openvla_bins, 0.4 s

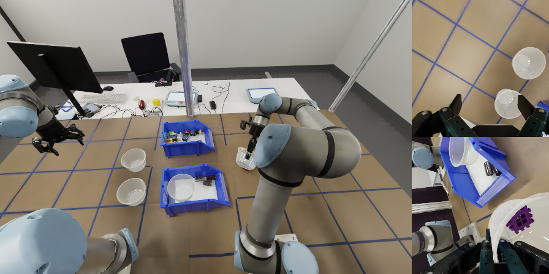R 214 103 862, -34 94 2, 30 9 95, 7. L -565 52 705, -2 64 76, 82 -43 38, 90. Camera 901, 0 -68 -74

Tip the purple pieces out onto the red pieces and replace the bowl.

133 122 136 86 112 143 19 128 128 128 128 128 128 255
